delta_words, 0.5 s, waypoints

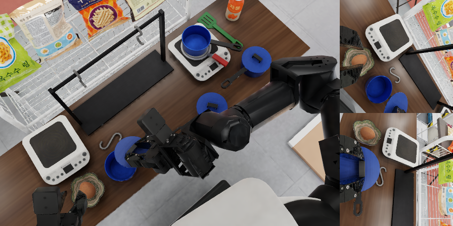R -102 885 187, -61 76 22, 58 24 78, 32. L -248 857 67, -9 80 59, 100 7 5, 30. Camera 1040, 0 95 32, 100 0 0

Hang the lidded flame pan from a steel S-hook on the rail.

R right 95 up 75 away 62 tipnear 31 cw 9 tipleft 7 close 32 L right 38 down 45 away 76 tipnear 30 cw 17 tipleft 2 close 7
